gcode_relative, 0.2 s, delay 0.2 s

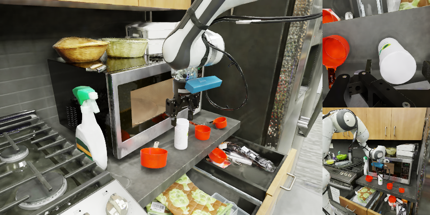R 586 -93 107, -2 1 -100, 12 99 1, 77. Camera 147 451 451, 66 -65 -38, -70 -71 1

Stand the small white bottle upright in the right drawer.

G91 G1 X-0.1 Y-0.1 Z-5.6 A0.0 B0.0 C0.0 S75.8
